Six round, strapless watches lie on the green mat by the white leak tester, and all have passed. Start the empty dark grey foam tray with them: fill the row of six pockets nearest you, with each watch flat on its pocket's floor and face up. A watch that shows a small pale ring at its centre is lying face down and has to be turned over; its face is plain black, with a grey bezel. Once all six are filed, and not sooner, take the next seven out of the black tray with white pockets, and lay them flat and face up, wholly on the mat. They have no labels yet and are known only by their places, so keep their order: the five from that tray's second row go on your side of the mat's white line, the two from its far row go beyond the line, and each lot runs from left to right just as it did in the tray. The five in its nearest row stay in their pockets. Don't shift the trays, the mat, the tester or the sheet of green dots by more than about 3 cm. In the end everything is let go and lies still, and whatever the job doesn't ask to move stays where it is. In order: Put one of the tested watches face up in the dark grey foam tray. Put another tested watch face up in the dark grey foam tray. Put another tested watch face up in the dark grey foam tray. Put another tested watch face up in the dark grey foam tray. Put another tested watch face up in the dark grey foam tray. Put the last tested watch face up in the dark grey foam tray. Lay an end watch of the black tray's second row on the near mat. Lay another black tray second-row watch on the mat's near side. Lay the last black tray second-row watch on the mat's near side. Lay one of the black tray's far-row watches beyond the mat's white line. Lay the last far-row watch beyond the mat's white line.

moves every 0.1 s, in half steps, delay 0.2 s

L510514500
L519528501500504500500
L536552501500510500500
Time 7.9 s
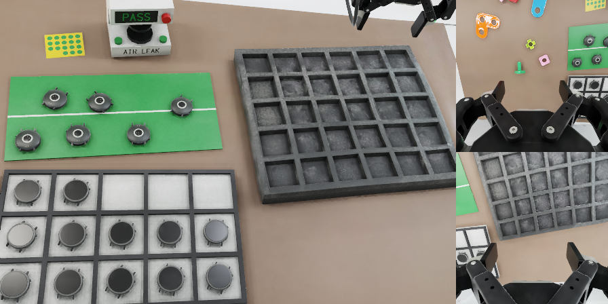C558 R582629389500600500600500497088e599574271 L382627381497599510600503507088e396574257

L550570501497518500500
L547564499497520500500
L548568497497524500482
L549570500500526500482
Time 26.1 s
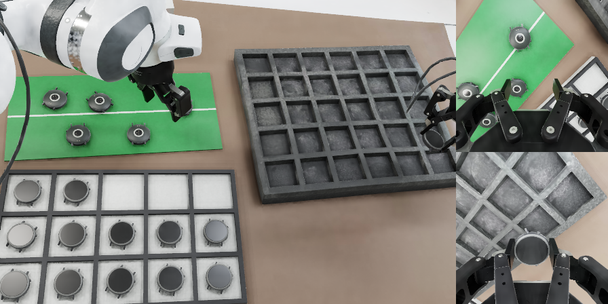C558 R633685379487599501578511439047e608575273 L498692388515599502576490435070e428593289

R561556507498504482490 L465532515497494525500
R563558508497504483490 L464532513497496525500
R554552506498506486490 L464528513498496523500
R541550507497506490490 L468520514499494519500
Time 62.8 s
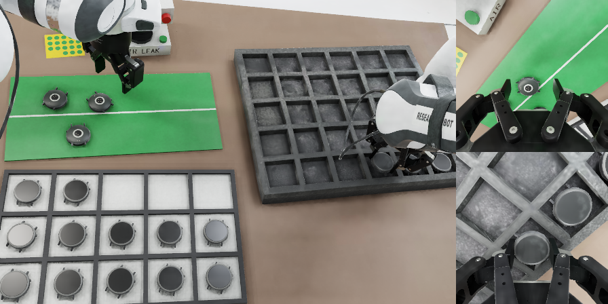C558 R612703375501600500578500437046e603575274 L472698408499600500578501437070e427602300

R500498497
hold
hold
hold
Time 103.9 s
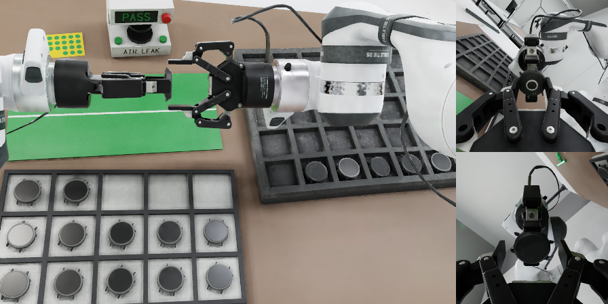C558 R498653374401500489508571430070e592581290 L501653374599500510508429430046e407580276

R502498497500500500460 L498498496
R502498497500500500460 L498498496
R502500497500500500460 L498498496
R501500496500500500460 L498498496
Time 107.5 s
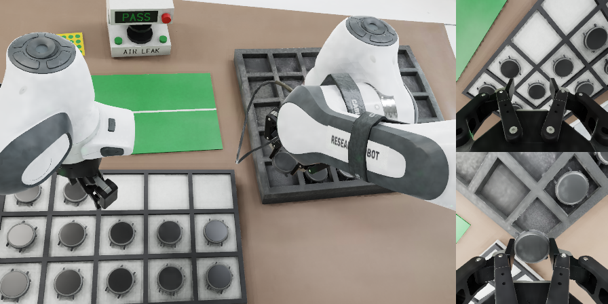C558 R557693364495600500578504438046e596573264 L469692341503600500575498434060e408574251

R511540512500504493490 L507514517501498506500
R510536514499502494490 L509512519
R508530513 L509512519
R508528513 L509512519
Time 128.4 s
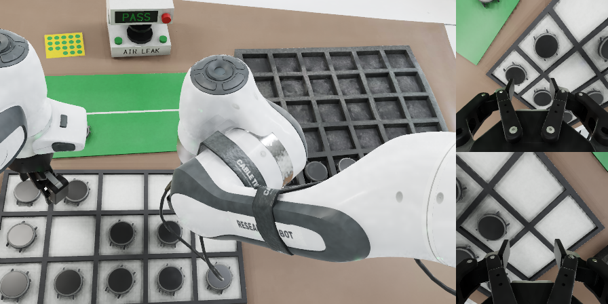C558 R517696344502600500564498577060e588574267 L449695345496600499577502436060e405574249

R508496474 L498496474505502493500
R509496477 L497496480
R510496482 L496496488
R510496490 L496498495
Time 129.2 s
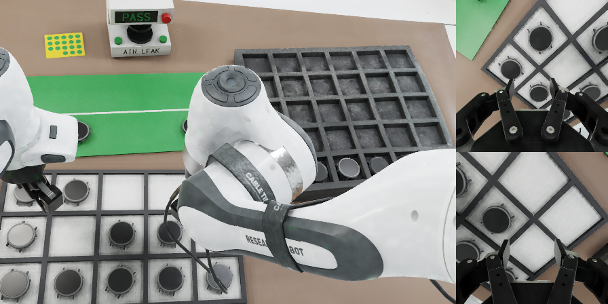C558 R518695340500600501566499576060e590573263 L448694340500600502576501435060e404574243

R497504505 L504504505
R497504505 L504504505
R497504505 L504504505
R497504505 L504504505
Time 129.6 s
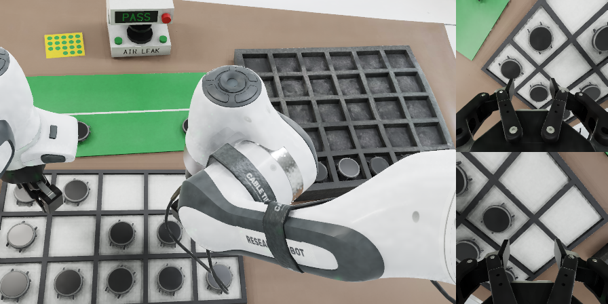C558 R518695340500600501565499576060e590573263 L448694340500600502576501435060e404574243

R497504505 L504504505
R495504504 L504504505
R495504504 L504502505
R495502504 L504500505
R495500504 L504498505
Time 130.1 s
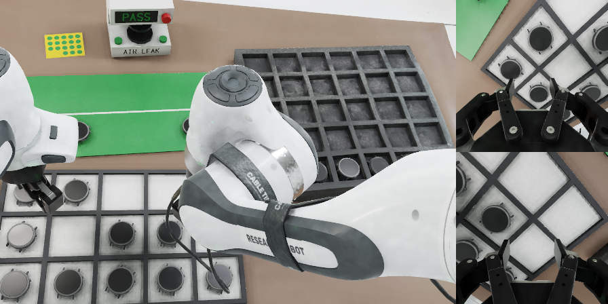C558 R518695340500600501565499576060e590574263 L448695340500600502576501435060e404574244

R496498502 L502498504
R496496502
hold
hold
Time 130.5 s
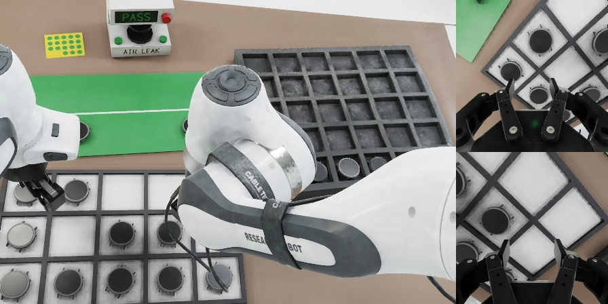C558 R518696341500600501565500576060e590574264 L449695341500600501576501435060e405574245

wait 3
R491500489 L491498481
R478498479 L486496468
R454500465 L473498442
R434502451 L462500419
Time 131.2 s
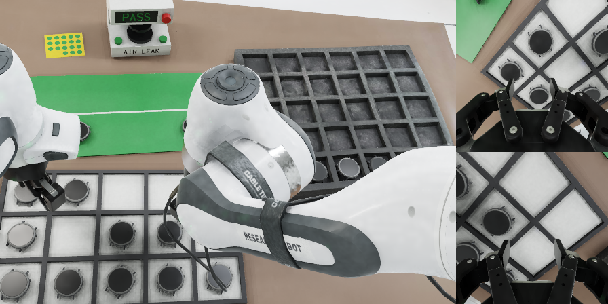C558 R517695340499600501564500577060e589574264 L449695341500600501576500435060e404574244

R434516451 L457510416
R442530457500506497500 L456518420
R466546476500506497500 L465530441
R483556493 L474542464507502500500
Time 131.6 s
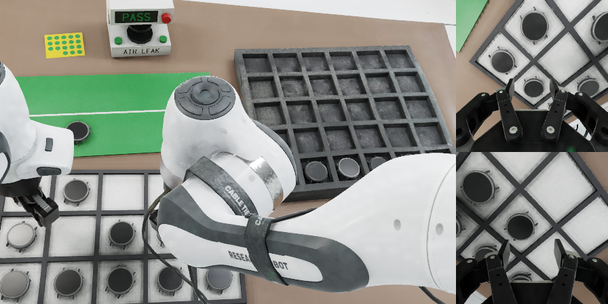C558 R508697333499600500564501577060e587574265 L446698332500600498576499435060e403574240

R492554504 L482542480506502499500
R497548508504504498500 L486540488
R500536507506504499500 L491534491
R501526508506502499500 L495530494
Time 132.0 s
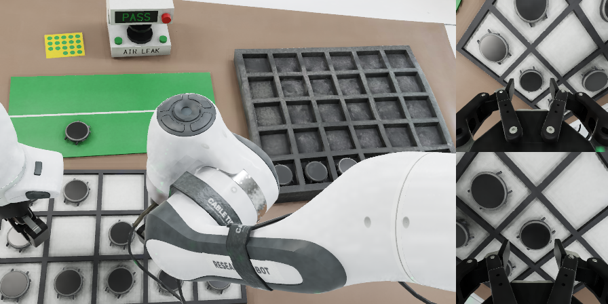C558 R505704331500600497564502576060e584576269 L443703329500600500576500435060e403574237

R503514507508502499500 L496524495
R504506508508502499500 L498518496
R504502508508504499500 L498512496
R505502506507504497500 L498510496
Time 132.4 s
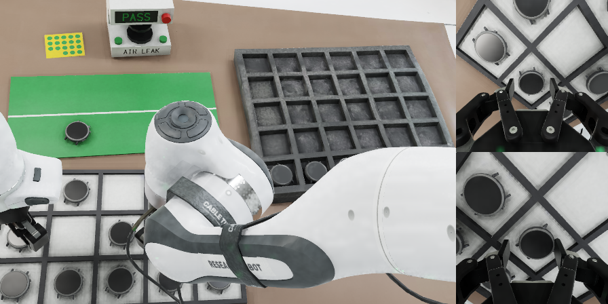C558 R505707331499600497564503576060e583576271 L443706328500600499576500435060e403574239

R505502506507502497500 L496508495
R505502506506502499500 L496508495
R503502502 L496508495
R504502501 L498504496
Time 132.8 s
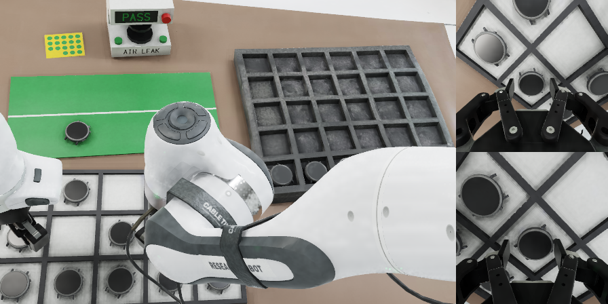C558 R505707332500600499565501576060e583576271 L443706328500600500576500435060e403574239

R504504498503502500460 L500502497502500501460
R505504496503500500460 L501500498502500501460
R504502498500500500460 L500498500500500500460
R504500498500500500460 L497498500500498500460
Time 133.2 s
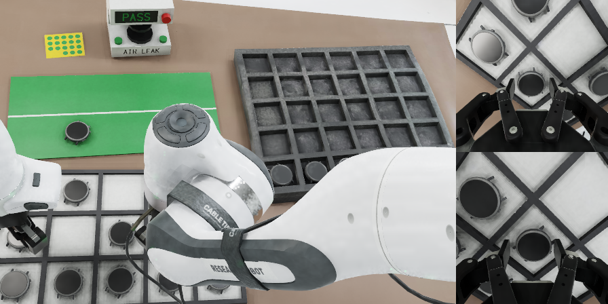C558 R505708332500600500566500576047e583576271 L443707328500600501576500434046e403574239

R504490498500500500460 L496488502500498500460
R504480498500500500460 L496478502500498500460
R504466498 L496462502
R504450498 L496446502
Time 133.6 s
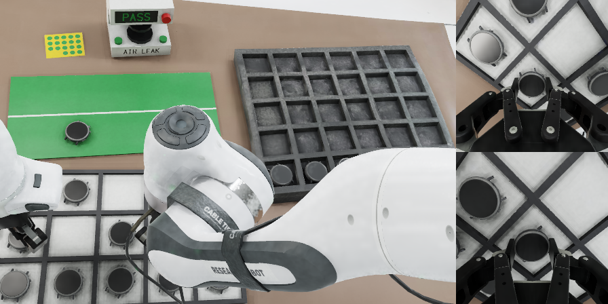C558 R505707332500600500565500576046e583576271 L443707328500600500576500435046e403574238

R504442498 L494438501
R505436493 L494436501
R503446492 L493448500
R500460490 L493462500
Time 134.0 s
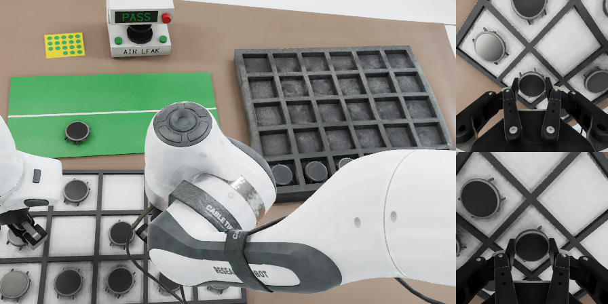C558 R505704333500600502566498575046e584576269 L444703328500600501576500435046e402574236

R499470492 L494474498
R497478490494500501490 L494480498
R499480492493500500490 L494484498
R497480490493500500490 L494484498
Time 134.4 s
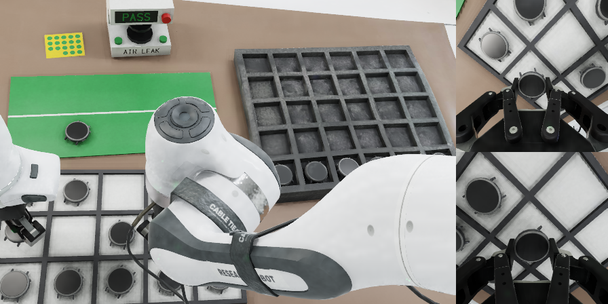C558 R506701333500600503566497575046e585575267 L444700328500600502576501435046e402575233

R497480493 L494484501
R497484498 L497486500
R498490499 L499490502
L500496500
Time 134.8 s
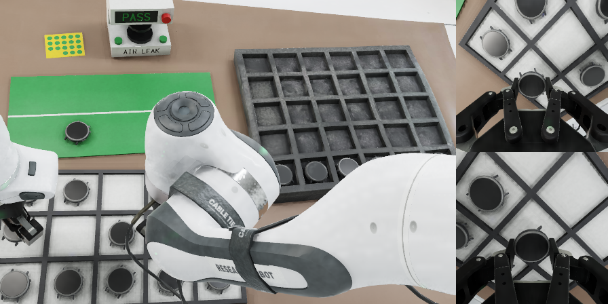C558 R505699332500600500566500575046e586575267 L443698328500600500576500435046e401575232

hold
hold
L501504498
L501504498
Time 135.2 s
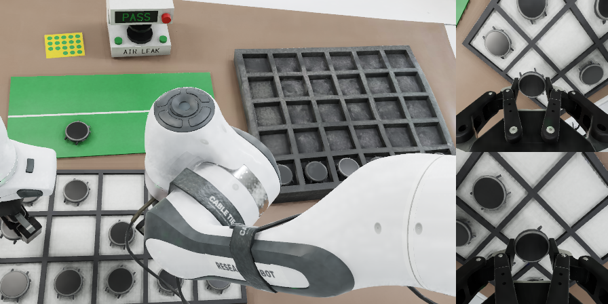C558 R505698332500600500566500576046e586575266 L443698328500600501576500435046e401575231

L501504498
L501504498
L501504498
L501504498
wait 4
R498488506 L498486506
R498472513 L498470513
R495460535 L496458541
R490452559 L493448569
R489454564 L491452575
R486468576 L487468588
R482482585 L483486601499502504490
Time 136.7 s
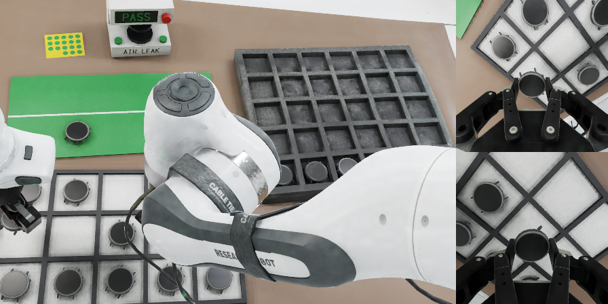C558 R505693337500600500566500575046e586575267 L443691333502600501577499436046e401575233

R479494595 L484496613498502506490
R481500582 L486504596497502508490
R482508588 L487512601495502507490
R482510592 L488516604497502505490
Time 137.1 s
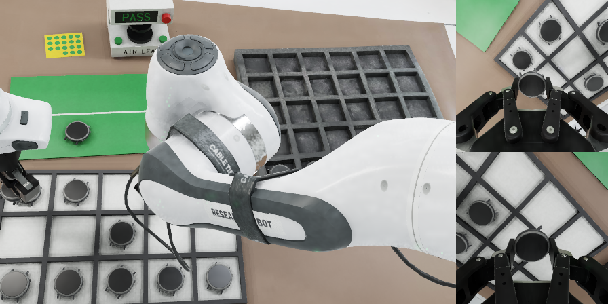C558 R503689347498600499566502575046e584576272 L441688344502600502577500436046e402574240

R480508601 L487516613498502506490
R485508587 L485514597
R485512590 L487522598
R483516593 L486528603
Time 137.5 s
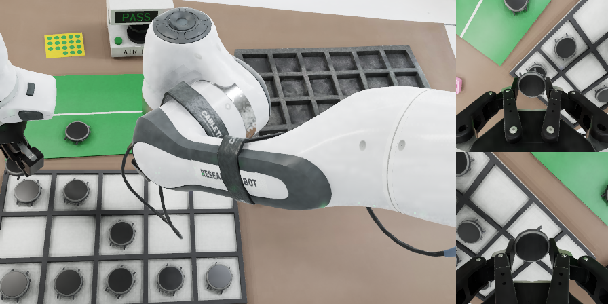C558 R501690358498600499566502575046e581579280 L440690356502600501577499436046e404574252

R483518601 L485532612
R483518586 L488530597
R484526589 L489540592
R483532593 L491550586
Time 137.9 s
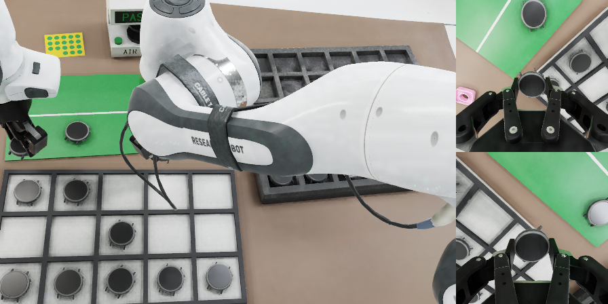C558 R499692369498600499566502575046e578584288 L439693367501600500577499436046e405576263

R483536601 L491556586
R483552601 L491562572
R484566596 L491566557
R487556574 L493552544
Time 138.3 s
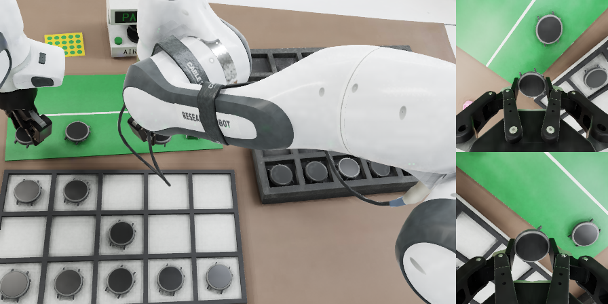C558 R497696380498600499566502575046e574590297 L438700375501600500577499436046e406579273

R490556552 L493542534
R492552536505498496490 L493532531
R496542527507498497490 L492520529
R497536522507498497490 L493514527
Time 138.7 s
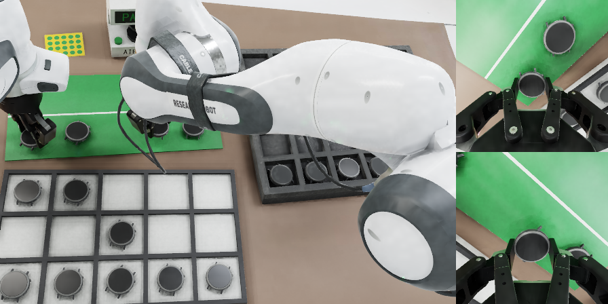C558 R496705386499600497566503575046e571597304 L438707377501600499576499436046e406581279

R497524522508498499490 L493508527
R497516522508498499490 L493506527
R497510522508498499490 L492506526
R498506520510498497490 L492506526
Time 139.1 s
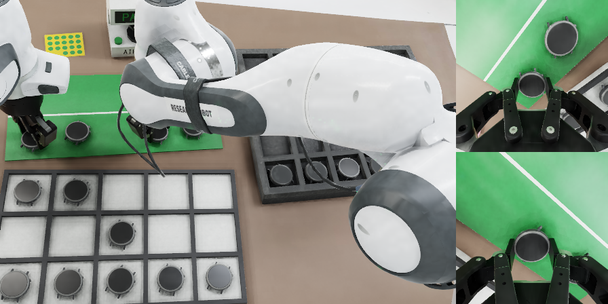C558 R496709386499600497566503575046e570599305 L438708377501600499576499436046e406582280

R498506520508498496490 L494506523503500502514
R498506520507500497490 L498506516502500501514
R496506517506500499514 L501504508500500500514
R495506514506502499514 L503500502500498500509
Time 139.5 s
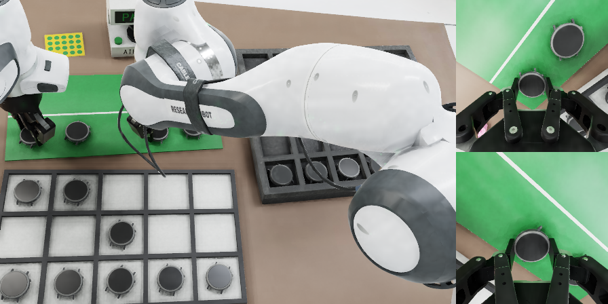C558 R496709387500600498565502576046e570599306 L437708380500600501576501435051e406583281

R497504508503502500514 L504484498
R498500503501502498510 L503468495
R498482499 L503444485
R500464497 L502420472
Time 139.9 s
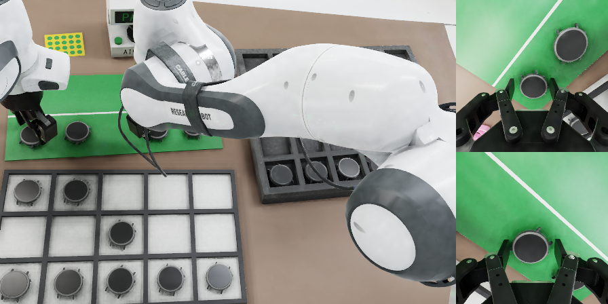C558 R496710389500600500565500576060e570600306 L437708382500600502576501434060e406583282

R500438476 L501410450
R503416453 L502404428
R504412425 L503430423
R504418400 L502460421
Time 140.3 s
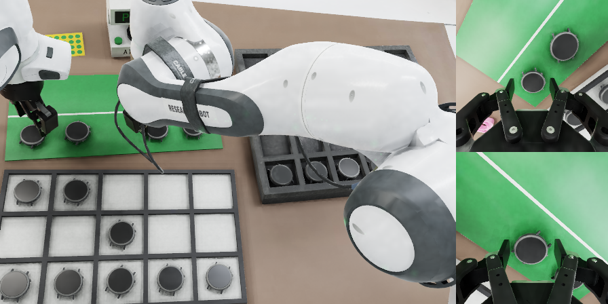C558 R494705390499600502565499576060e570598304 L438699381499600502575502434060e406581278

R509432384 L501486422497496498500
R516456394494502498500 L501498432495496497500
R519468389493502500500 L501498447496496495500
R520474385493502500500 L503494458497496493500
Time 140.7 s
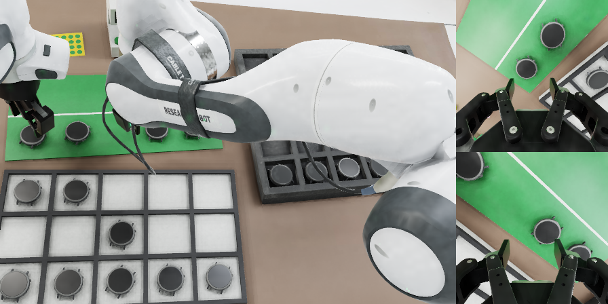C558 R490694381500600503565497576060e571592298 L438695375497600502575503434060e406578272

R516476377493502500500 L504490463499496494500
R514478393494502501500 L503490465499496494500
R512484389 L504490466499496494500
R512490386 L502490470
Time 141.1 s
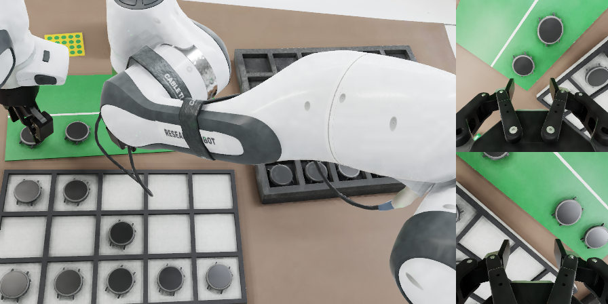C558 R490691369501600502565498576060e573587291 L438696374498600501575502434060e405578270

R510494378 L502490477
R512496396 L502492487
R515502403 L502498497
R515508413 L503502502
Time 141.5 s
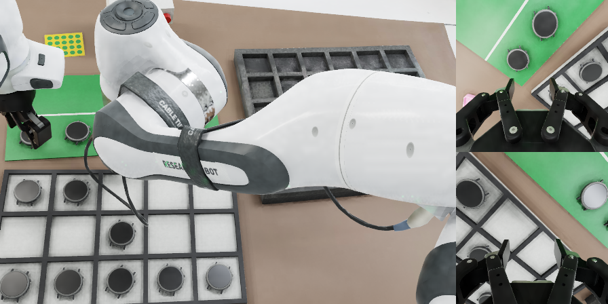C558 R488691356501600502565498576060e575584285 L438694369499600501577501436060e405577267

R516512418 L503506507
R514512424 L501506506
R516508435 L500506507
R518508444 L500504507
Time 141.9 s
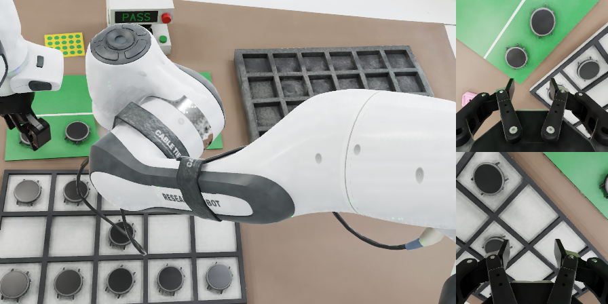C558 R487693348501600502565498576060e576582281 L438694369500600501577501436060e405577266

R519508452 L500506507
R518510457 L500504507
R517510458 L500504507
R516510457 L501504506
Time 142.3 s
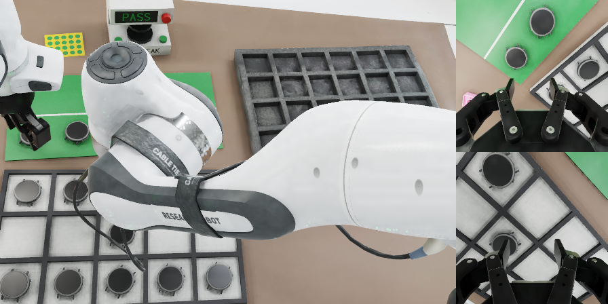C558 R486695344501600502565498576060e576581280 L438694369500600501576501435060e405577266

R514510459 L503502507
R515508462 L504500505
R517504465 L504498505
R518500471 L502498504
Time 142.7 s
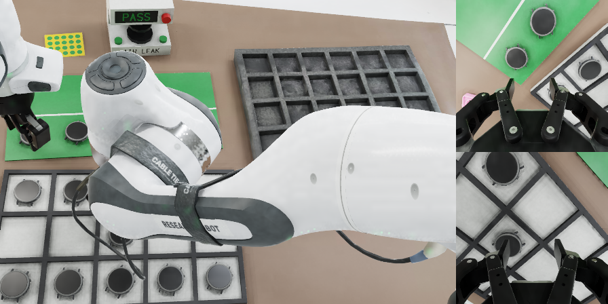C558 R486696342501600502565498576060e576581280 L438695369500600501576501435060e405577266

R518498474
R518498474
R518498474
R519496477
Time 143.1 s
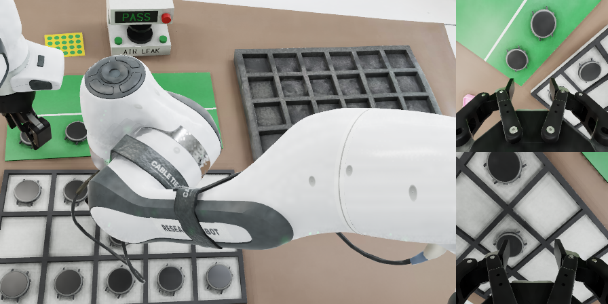C558 R486697341501600501565499576060e576581279 L439694370500600501576501435060e405577267

R517496483
R514496490
R507500497
hold
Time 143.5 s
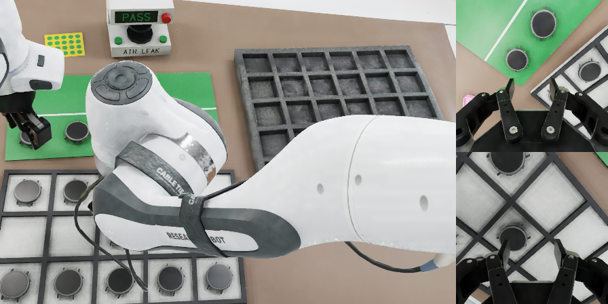C558 R488696338500600501566499575060e577580277 L439694370500600501576501435060e405577267

R498504503
R495504504
R493504503
R493504503
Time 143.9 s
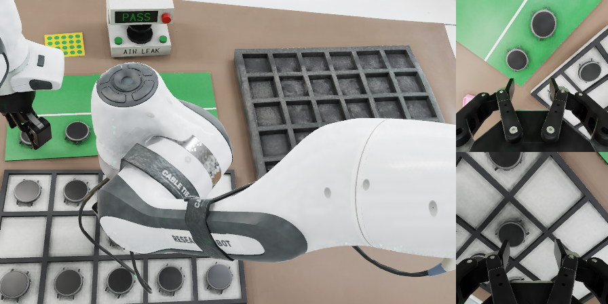C558 R489696338500600501566499575060e578579277 L438694370500600501576501435060e405577267

R493504503
R493504503
R493504503
R493504503
R486504488 L502496487
R480502473 L504494471
R474510460 L506492443
R471516450 L507490417
R480532462 L503494395
